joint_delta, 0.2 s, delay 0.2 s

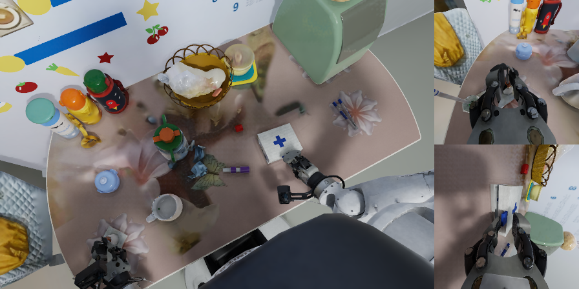R joints 60 8 -133 -124 -131 36 49, 237 -322 49, 86 5 -51, 51 -3 86, 25. L joints 86 -25 -22 -114 8 46 56, 327 307 97, 98 6 -21, 6 -100 0, 5. Camera 213 -20 914, 22 -14 -97, -54 -84 0

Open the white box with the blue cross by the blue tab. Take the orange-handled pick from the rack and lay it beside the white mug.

R532273530374795548407499 L500501501500503501498495
